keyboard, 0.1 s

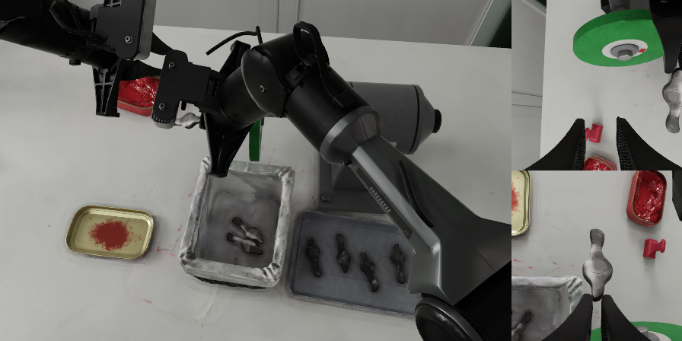R -60 506 393, -39 84 38, 17 -34 92, 6. L -122 452 447, 60 71 36, -10 52 -85, 22. Camera 724, 0 85 53, 100 0 0

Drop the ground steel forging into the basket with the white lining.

R> d3 f8 s7 k1 e1 l1 x6 L> a2 s2
